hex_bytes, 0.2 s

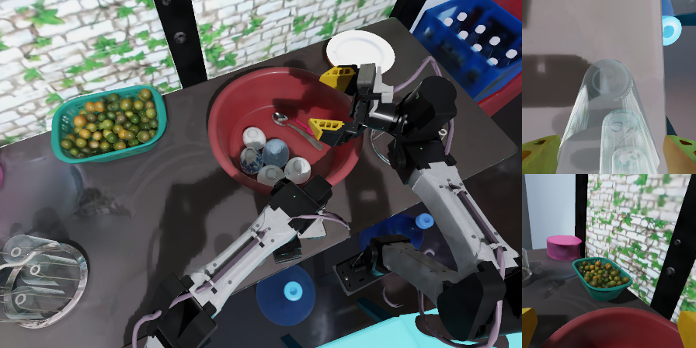R 115 445 354, -96 -5 26, 27 -11 96, 93. L 47 711 142, -5 100 -3, 22 -2 -97, 67. Camera 808, 0 91 41, 100 0 0

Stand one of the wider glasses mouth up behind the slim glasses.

80080080080080080000A8017F970181B81C7FD45A
